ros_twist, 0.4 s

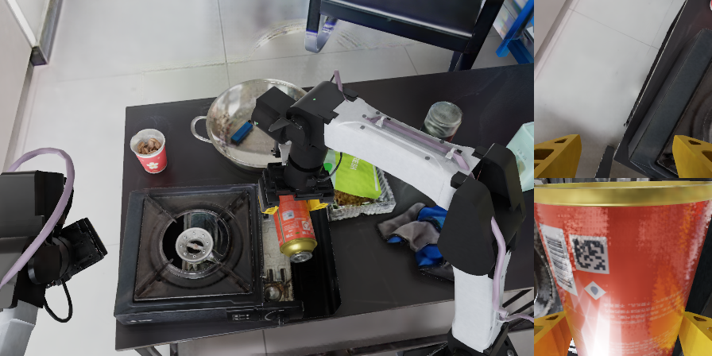R 293 -50 147, -5 14 -99, -2 -99 -14, 66. L 227 316 229, 48 20 -86, 40 -92 1, 59. Camera -88 66 826, 55 -10 -83, -18 -98 0

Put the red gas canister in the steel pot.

right_twist: {linear: {x: -0.002, y: 0.002, z: 0.001}, angular: {x: 0.00, y: 0.00, z: 0.01}}
right_gripper: {position: 0.060}
left_twist: {linear: {x: 0.000, y: 0.000, z: 0.000}, angular: {x: 0.00, y: 0.00, z: 0.00}}
left_gripper: {position: 0.060}
